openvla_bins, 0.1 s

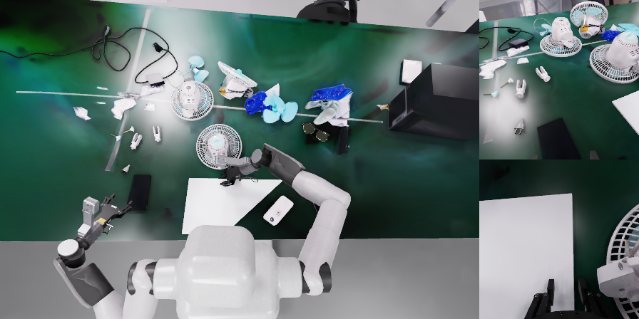R -75 92 1314, -64 38 67, 1 -87 50, 32. L -468 163 1135, 29 -54 79, 93 36 -9, 70. Camera 1299, 1 -31 -95

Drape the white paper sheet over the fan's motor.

128 129 128 127 127 128 100 128 128 128 128 128 128 255
